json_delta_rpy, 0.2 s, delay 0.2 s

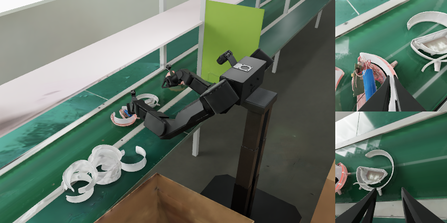R 595 -193 115, 70 17 -69, -6 -95 -30, 42. L 652 60 43, 62 -40 -68, -57 -82 -4, 7. Camera -551 1337 1223, 49 -66 -56, -81 -59 0

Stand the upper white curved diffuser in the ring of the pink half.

{"right": {"grip": 0.43}, "left": {"position": {"x": 1.0, "y": 0.4, "z": 4.9}, "rotation": {"roll": -0.3, "pitch": -0.6, "yaw": 0.3}, "grip": 0.00}}
